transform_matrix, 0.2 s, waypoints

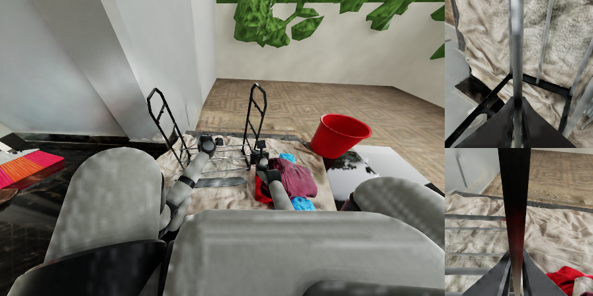R 586 -126 206, 93 14 -33, 15 -99 1, 11. L 599 187 218, 44 22 -87, -86 -16 -48, 8. Base. Camera 62 61 758, 70 1 -71, 2 -100 1
right matrix: 0.322 0.150 0.935 0.586 0.060 -0.989 0.138 -0.126 0.945 0.011 -0.327 0.206; gripper: 0.011
left matrix: 0.241 -0.863 0.444 0.599 -0.963 -0.156 0.218 0.187 -0.119 -0.481 -0.869 0.218; gripper: 0.008
base: 0.000 0.000 0.000

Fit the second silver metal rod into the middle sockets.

right matrix: 0.325 0.147 0.934 0.586 0.057 -0.989 0.136 -0.126 0.944 0.009 -0.330 0.206; gripper: 0.000
left matrix: 0.213 -0.865 0.454 0.609 -0.972 -0.143 0.184 0.189 -0.094 -0.481 -0.872 0.208; gripper: 0.000
